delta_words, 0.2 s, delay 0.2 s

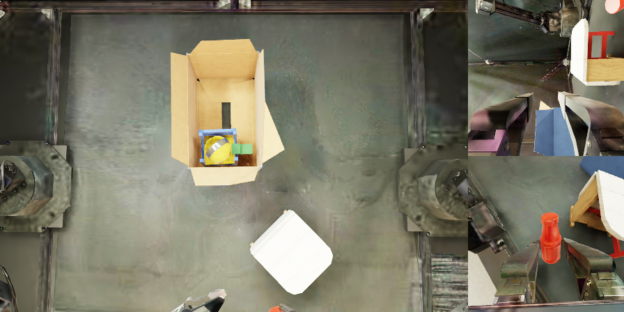R 82 787 -253, -58 56 59, 55 -26 79, 28. L -34 674 -189, 85 -2 52, 0 100 3, 29. Camera 848, -1 99 10, 100 1 0

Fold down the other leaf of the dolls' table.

R right 35 up 4 away 7 tipaway 4 cw 7 tipleft 11 close 28 L right 56 down 41 away 2 ccw 1 open 1
